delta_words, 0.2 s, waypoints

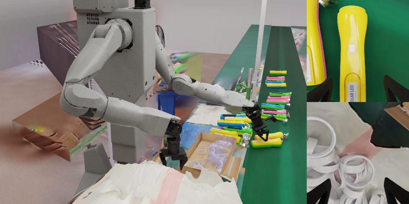R 90 796 1288, 0 100 0, 98 0 18, 71. L 641 841 1706, 43 90 1, 3 0 -100, 67. Base. Head 0 60. Camera 892, 0 34 94, 100 0 0

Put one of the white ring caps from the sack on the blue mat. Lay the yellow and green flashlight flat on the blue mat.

R down 1 near 2 cw 1 open 1 L right 2 down 1 tipaway 0 close 1 B500500500
